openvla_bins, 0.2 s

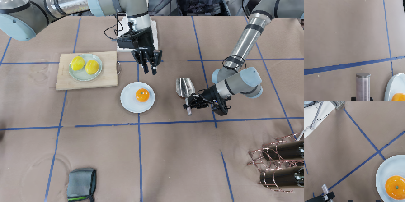R -6 -125 694, 19 79 58, -80 -22 56, 38. L 174 29 820, -69 40 60, -72 -32 -62, 19. Camera 825, 5 -42 -91

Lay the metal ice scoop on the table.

120 128 122 126 132 135 111 128 129 131 128 128 128 0
